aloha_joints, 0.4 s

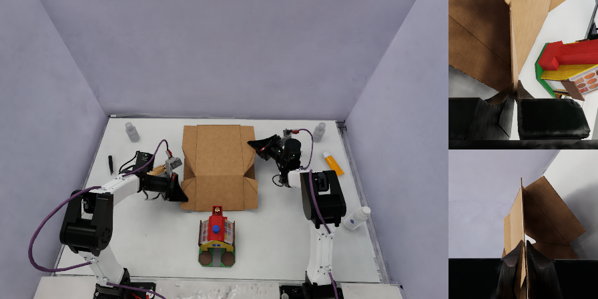R joints 7 129 71 50 -33 76, 545 -124 109, 77 63 -13, 1 -21 -98, 4. L joints -7 105 59 -22 58 15, 319 130 62, 10 -87 -49, -60 -45 67, 3. Camera -86 -35 980, 56 2 -83, 2 -100 -1
[-0.125, 1.835, 1.035, -0.382, 1.021, 0.260, 0.03, 0.127, 2.259, 1.237, 0.873, -0.568, 1.333, 0.04]

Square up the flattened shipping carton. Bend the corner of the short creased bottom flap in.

[-0.108, 1.943, 1.134, -0.502, 1.170, 0.728, 0.00, 0.097, 2.138, 1.069, 0.968, -0.550, 1.401, 0.00]
